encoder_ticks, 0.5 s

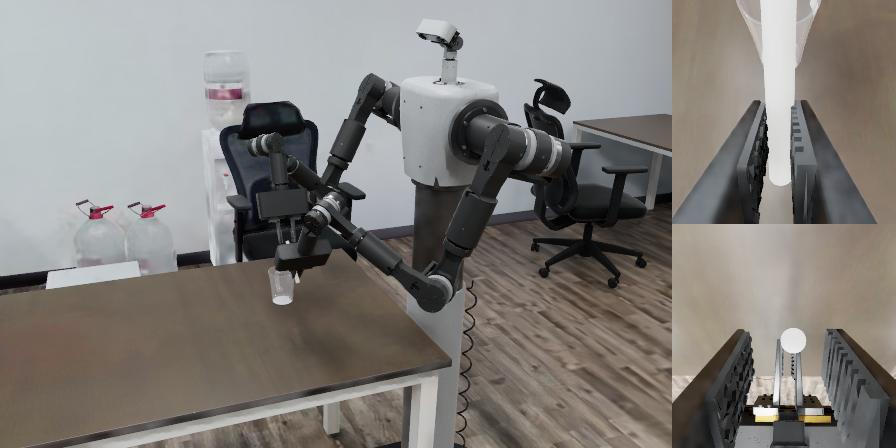R joints -61 98 76 -101 26 122 122, 460 -74 232, 1 38 -93, -100 0 -1, 32. L joints -106 -100 132 -102 -32 90 37, 459 9 159, -1 -64 -77, -100 1 0, 10. Camera 949 1675 939, -32 -88 -34, -94 34 0
1356,3159,2908,898,2339,3432,3433,32,837,911,3551,885,1688,3074,2472,10

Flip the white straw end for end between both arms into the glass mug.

1353,3139,2878,908,2361,3401,3455,0,837,911,3551,885,1688,3074,2473,0
